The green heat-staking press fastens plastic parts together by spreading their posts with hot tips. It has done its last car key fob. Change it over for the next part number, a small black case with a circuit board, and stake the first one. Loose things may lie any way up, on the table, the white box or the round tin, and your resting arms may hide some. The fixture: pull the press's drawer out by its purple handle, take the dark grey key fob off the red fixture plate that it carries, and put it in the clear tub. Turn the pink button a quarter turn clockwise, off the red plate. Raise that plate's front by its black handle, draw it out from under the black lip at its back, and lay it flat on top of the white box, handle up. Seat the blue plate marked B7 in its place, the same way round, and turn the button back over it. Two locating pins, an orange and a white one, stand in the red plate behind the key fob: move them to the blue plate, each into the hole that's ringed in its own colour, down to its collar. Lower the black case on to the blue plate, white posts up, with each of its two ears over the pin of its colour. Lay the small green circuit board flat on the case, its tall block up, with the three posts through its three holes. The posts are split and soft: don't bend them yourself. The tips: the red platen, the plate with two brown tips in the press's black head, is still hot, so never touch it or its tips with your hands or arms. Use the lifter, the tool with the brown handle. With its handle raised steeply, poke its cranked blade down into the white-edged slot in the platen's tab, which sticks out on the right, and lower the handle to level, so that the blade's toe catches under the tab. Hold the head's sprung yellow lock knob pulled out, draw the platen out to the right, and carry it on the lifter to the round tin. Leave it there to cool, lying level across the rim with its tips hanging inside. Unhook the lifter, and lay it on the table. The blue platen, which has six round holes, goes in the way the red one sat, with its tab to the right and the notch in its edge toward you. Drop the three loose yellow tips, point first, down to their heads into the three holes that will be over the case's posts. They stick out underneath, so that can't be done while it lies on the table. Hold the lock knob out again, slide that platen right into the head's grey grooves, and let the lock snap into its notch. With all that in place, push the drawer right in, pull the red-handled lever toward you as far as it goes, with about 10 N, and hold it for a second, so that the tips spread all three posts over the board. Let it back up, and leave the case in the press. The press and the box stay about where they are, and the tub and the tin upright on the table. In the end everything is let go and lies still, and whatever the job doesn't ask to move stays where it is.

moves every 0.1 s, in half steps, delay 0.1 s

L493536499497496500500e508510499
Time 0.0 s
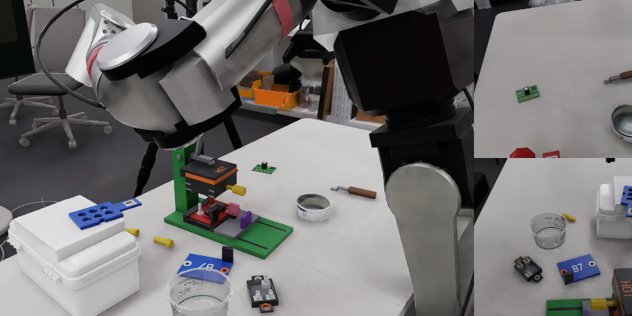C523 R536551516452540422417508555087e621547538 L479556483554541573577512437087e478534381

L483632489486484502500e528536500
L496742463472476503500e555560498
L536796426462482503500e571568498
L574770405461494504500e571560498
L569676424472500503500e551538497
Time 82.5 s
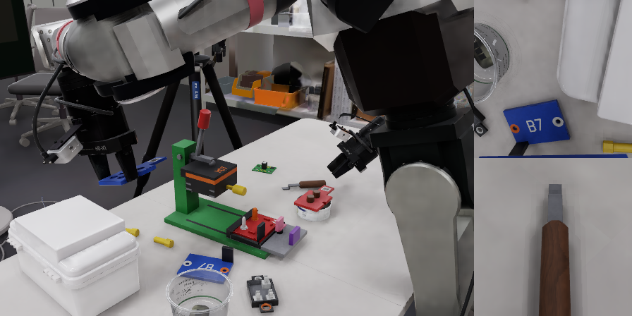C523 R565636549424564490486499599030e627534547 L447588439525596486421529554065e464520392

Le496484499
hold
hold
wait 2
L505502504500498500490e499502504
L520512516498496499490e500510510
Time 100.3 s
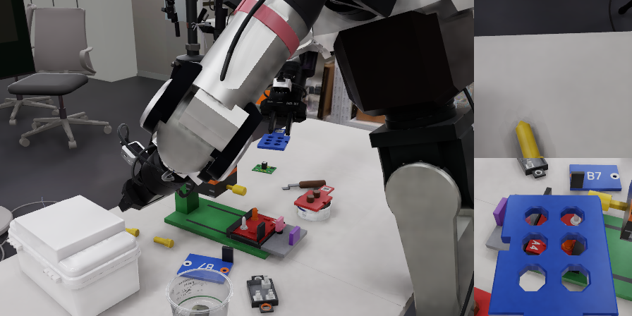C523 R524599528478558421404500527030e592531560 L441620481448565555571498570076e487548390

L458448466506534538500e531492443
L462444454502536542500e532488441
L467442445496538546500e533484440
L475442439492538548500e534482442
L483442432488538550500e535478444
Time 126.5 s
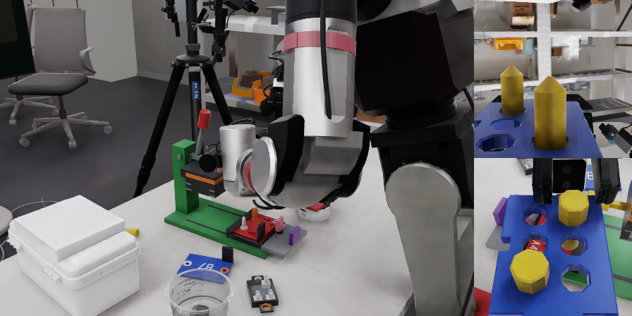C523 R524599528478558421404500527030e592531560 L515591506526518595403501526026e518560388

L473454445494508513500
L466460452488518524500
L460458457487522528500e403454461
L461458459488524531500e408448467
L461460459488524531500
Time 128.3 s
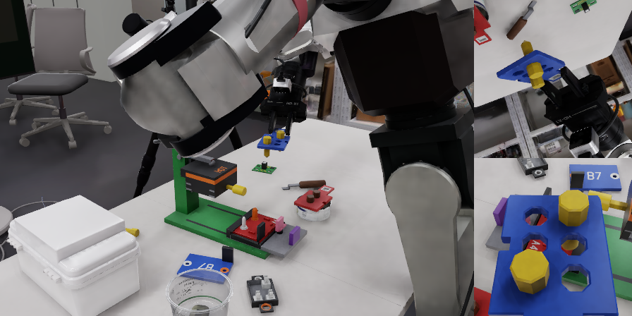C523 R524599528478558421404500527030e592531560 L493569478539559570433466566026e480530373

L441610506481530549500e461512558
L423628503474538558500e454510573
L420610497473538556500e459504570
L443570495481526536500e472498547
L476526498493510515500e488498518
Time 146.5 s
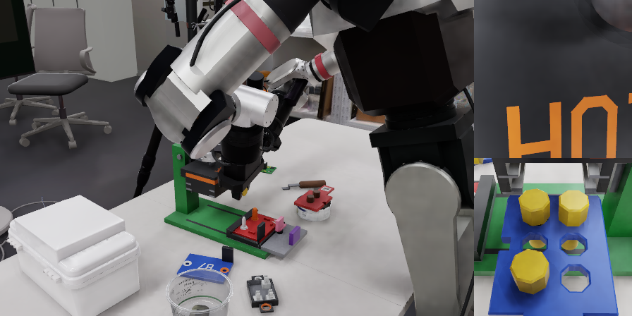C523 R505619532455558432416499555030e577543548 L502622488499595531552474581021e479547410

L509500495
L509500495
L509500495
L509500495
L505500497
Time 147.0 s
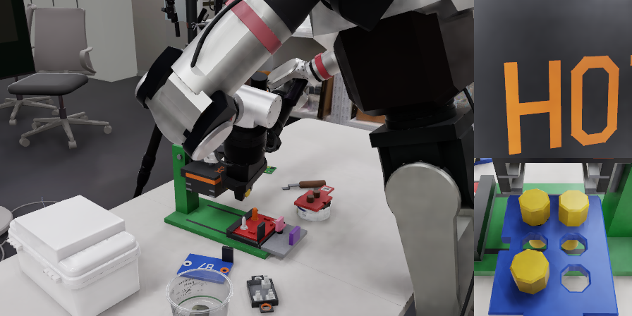C523 R505619532455558432416499555030e576543548 L503622487499595531552474581021e479547410

L504500498
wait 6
R497500495
R492500488
R491500485
R494500488
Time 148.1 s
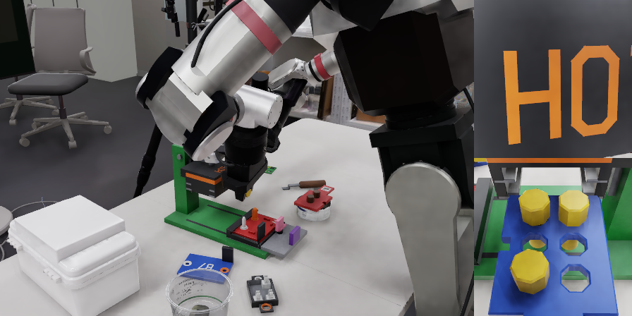C523 R503619531455558432417499555030e576543548 L503622487498595531552474581021e479547410

R496500489
R496500489
R496502489
R496502489
R494500488
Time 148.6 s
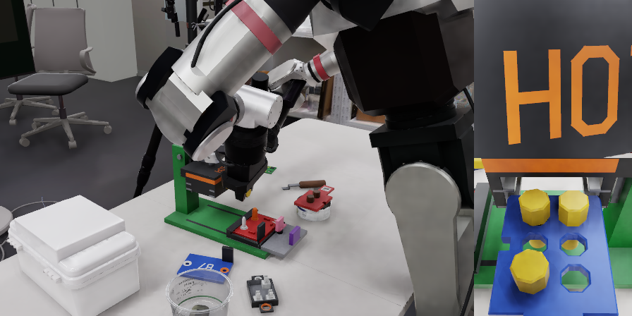C523 R502619529455558432416500555030e576544548 L503622487498595531552474581021e479547410

R493500489
R491500485
R490500484
R488500483
R492500488
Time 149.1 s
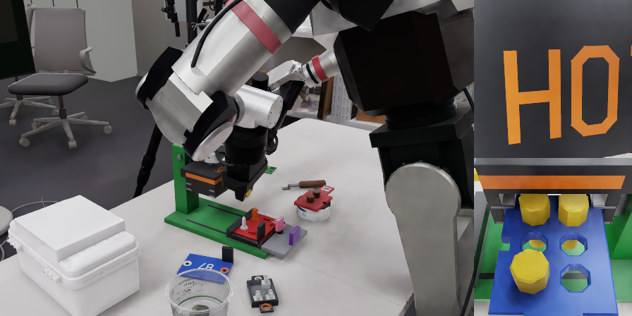C523 R500619525455558432417500555030e576544547 L503622487498595531552474581021e479547410

R492498488
R490498484
R488500483
R490500484
R490500484
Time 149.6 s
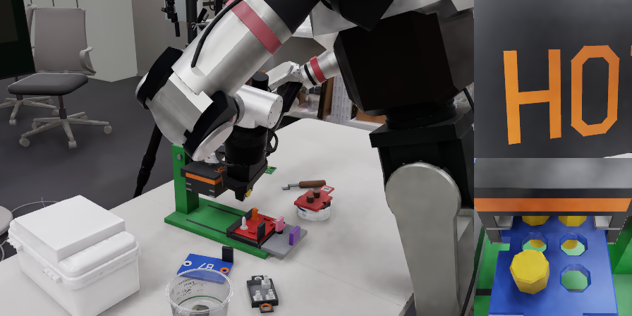C523 R498619522455558432417500555030e575545546 L503622487498595531552474581021e479547410

R490498484
R488498483
R490500484
R491500485
R492500488
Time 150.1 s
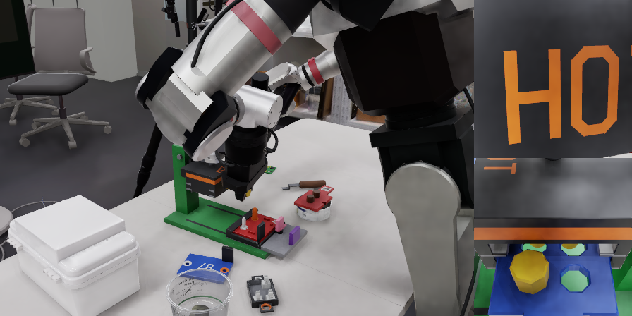C523 R495619518455558432417500555030e574545545 L503622487498595531552474581021e479547410

R492498488
R492498488
R493500489
R493500489
R495500491
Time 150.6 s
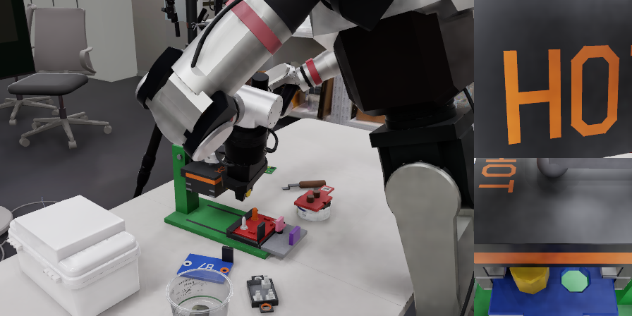C523 R494619515455558432417500555030e573545545 L503622487498595531552474581021e479547410

R495498493
R495498493
R495500493
R495500493
R497500495
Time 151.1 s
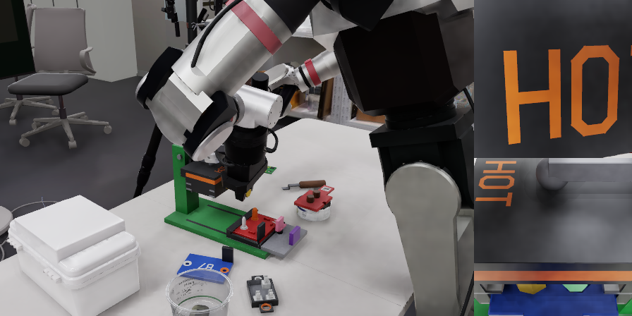C523 R493619514455558432416500555030e572546544 L503622487498595531552474581021e479547410

R498500496
R497500495
R497498495
R497498495
R497500495
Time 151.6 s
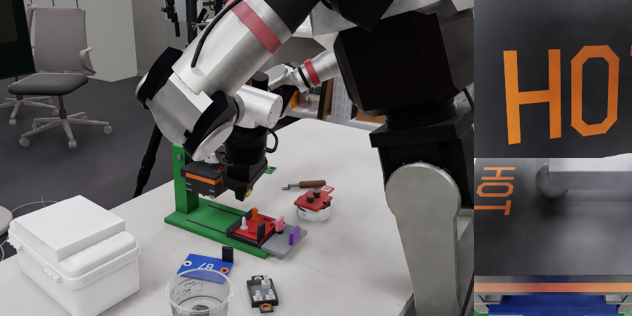C523 R492619513455558432417500555030e572546544 L503622487498595531552474581021e479547410

R497500495
R497500495
R497500495
R497500495
R498500496
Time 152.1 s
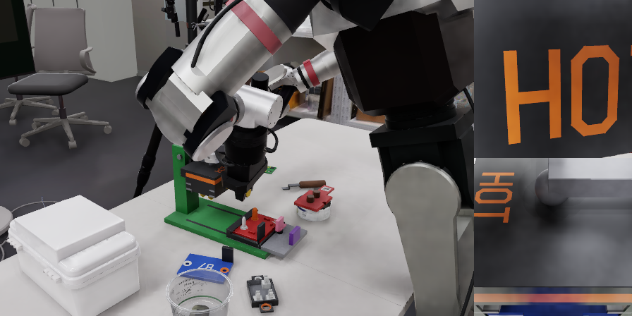C523 R491619512455558432417500555030e571546543 L503622487498595531552474581021e479547410

R498500496
R498498496
R498498496
R498500496
R498500496
R498498496
R498498496
R498500496 L499500502
R498500496 L493500505
R498498496 L489500507
R498498496 L485500509
R498498496 L491500505500500500514
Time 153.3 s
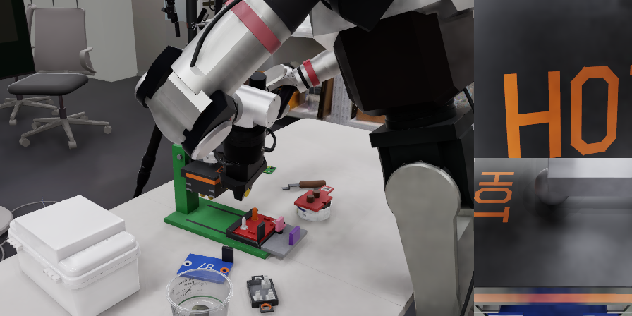C523 R491619512455558432417500555030e571546543 L502622488499595531553475581021e479547410

R498498496 L495500503500500500512
R498498496 L496500502500500500507
R498498496 L495500503
R498498496 L495500503
R498498496 L495500503
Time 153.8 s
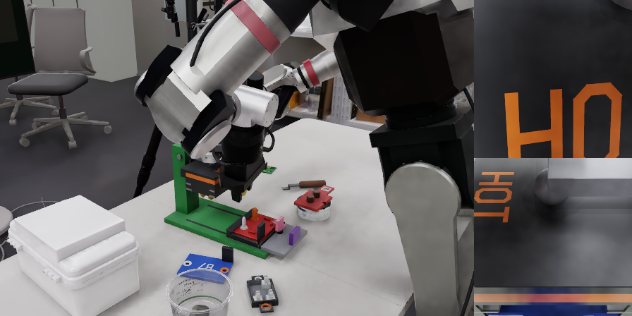C523 R491619512455558432417500555030e571546544 L502622488500595530552475581032e479547410

R498498496 L496490499
R498498496 L498482496
R498500496 L497458487
R498500496 L498438480
R498498496 L496458489
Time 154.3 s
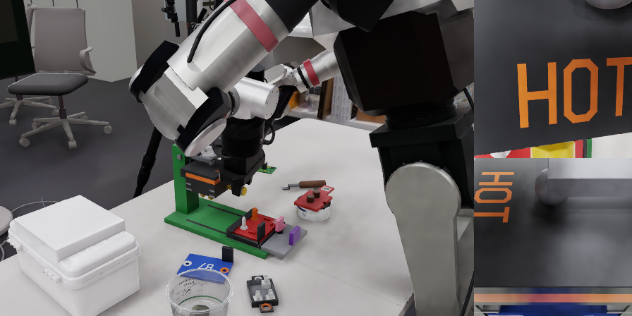C523 R491619512455558432417500555030e571546544 L502614486499595530552475581032e477545409

R498498496 L498488496
R498498496
R498498496
R498498496
R498498496
R498498496
R498498496
R498498496
R498498496500498500514
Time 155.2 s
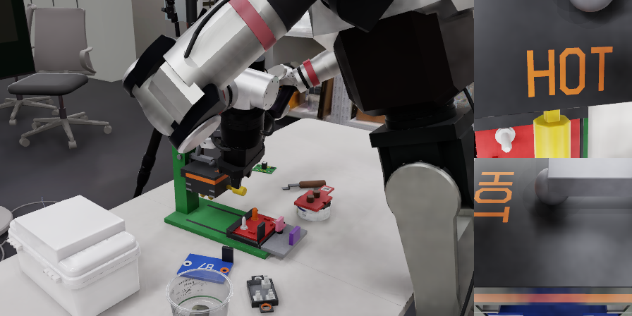C523 R491619512455558432417500555030e571546543 L502612485499595530553475581032e475543408

R498498496500498500512
R500500497500498500507
hold
hold
hold
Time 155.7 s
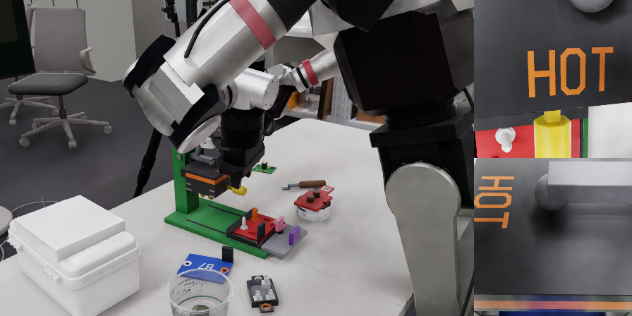C523 R491619511456558432416499554040e572545544 L502612485499595530553475581032e475543408

R505494507
R510488513
R522472536
R534458550
R521474538
R507494508
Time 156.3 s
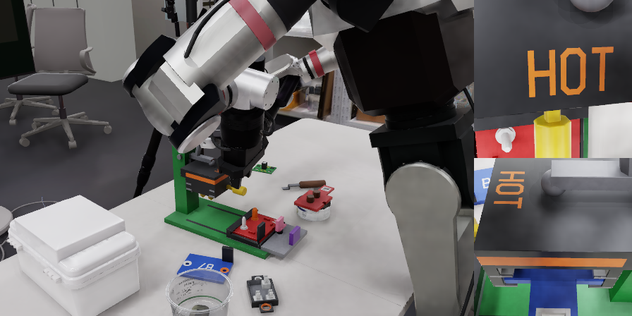C523 R496613519456558432416499554040e576542549 L502612485499595530553475581032e475543408

hold
hold
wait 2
L512500479501500498500e503500477
L539496429501502493500e508496432
L562488394500504487500e515488402
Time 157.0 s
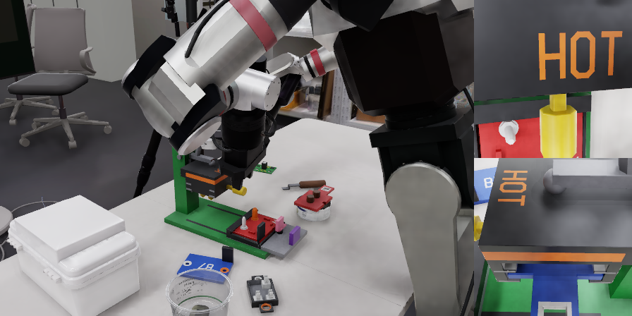C523 R496613519456558432416499554040e577542550 L505612479501595531552473581032e476543403

L559484411500504487500e514486419
L529492461501502493500e508492465
L507498495
hold
hold
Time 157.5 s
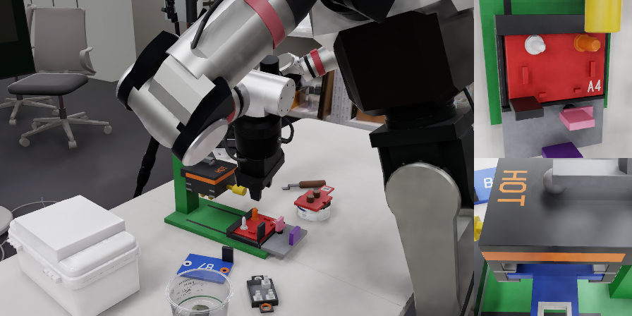C523 R496613519456558432416499554040e577542550 L512610467507595531552470580032e479543392

hold
L500512503499500507500
L502524501499498514500
L507530498496498515500
L507530498495498516500
L506518499497500510500
L506518499498500509505
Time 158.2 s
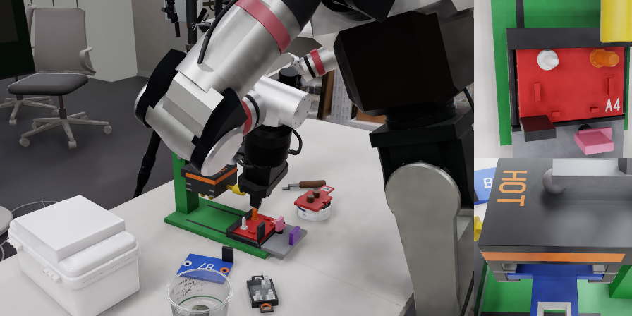C523 R496613519456558432416499554040e577542550 L513616468495596529554479581032e484548395

L500524500499498514505
L507530498496498515500
L507530498496498515500
L504518498498500509500
L504518498497500510500
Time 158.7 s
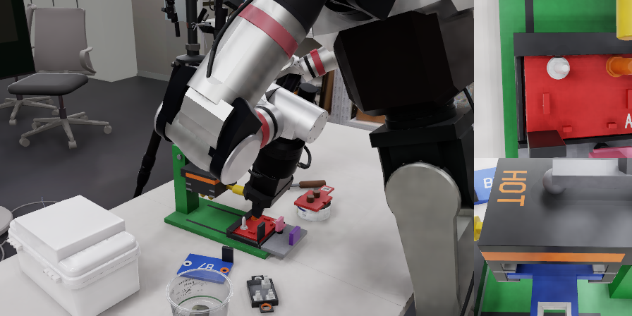C523 R496613519456558432416499554040e577542550 L513622468483595527555487583036e489553398

L503526500496498515500
L508530499496498515500
L504528498497498516500
L504518498497500510500
L500518500
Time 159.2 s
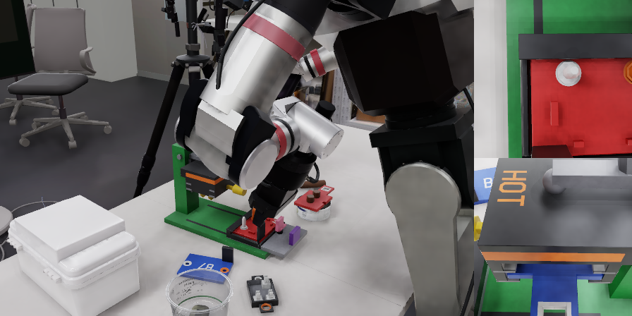C523 R496613519456558432416499554040e577542550 L514628468470592524554496584036e495557402

L495524503499500504500
L493528505499500507500
L495528506499500507500
L495528506
L496524505499500504500
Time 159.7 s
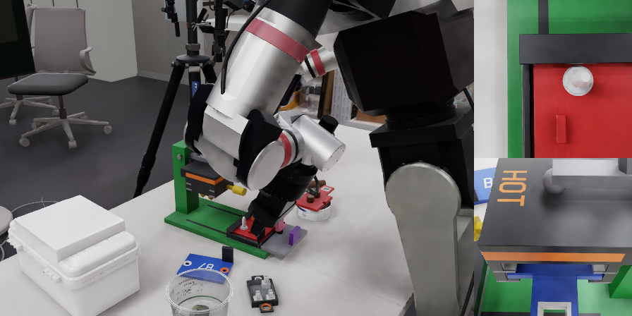C523 R496613519456558432416499554040e577542550 L512635469466591523554499584036e497558404

L496516505
L498512506
L496508505500502500475
L497502503500500500475
L500500503502500501487
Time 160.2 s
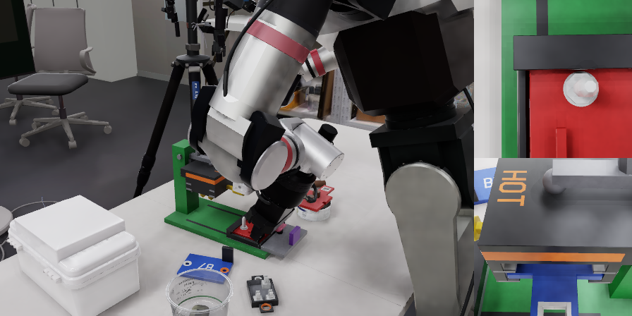C523 R496613519456558432416499554040e577542550 L511638470465591522554500584024e498559406

L500500500502500501489
L500500500500500500489
L500500500500500500489
L499496502496502492490
L497490503491502485490
